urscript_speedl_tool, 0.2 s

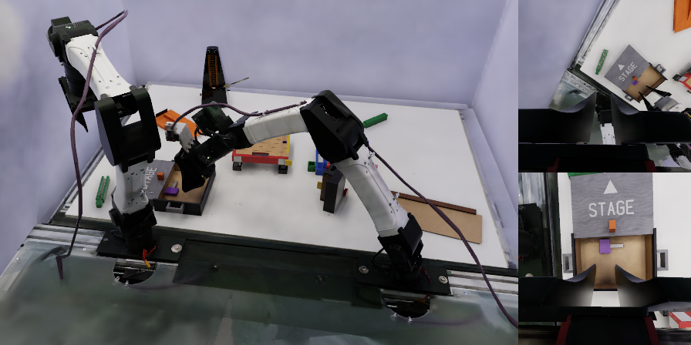R -187 811 950, -75 65 11, 19 5 98, 39. L -397 617 942, -20 91 38, 88 0 47, 29. Camera 863, 0 63 77, 100 0 0

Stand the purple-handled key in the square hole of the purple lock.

speedl(in_tool([-0.005, -0.005, 0.003, 0.00, -0.01, -0.01]), a=5) # right
rq_move(144) # right
speedl(in_tool([0.000, 0.000, 0.000, 0.00, 0.00, 0.00]), a=5) # left
rq_move(172) # left
